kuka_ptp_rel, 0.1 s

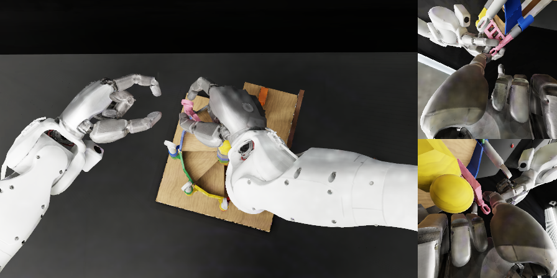R joints 104 -18 -35 96 -44 -49 -28, 486 75 216, 20 66 -72, -93 35 6, 28, tips -49 -76 196, -45 -111 196, -26 -77 96, -8 -80 90, 10 -86 79. L joints 40 -52 43 86 -70 1 22, 483 131 241, 5 -96 -28, 100 6 -1, 29, tips -47 77 194, -46 113 194, -25 79 99, -6 81 93, 14 87 84. Camera 260 33 1030, 20 0 -98, 2 -100 0

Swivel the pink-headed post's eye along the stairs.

R: PTP_REL {A1 2.11, A2 -0.92, A3 -1.33, A4 1.87, A5 1.62, A6 -0.52, A7 0.70}
R: GRIP(30.2)
L: GRIP(30.8)
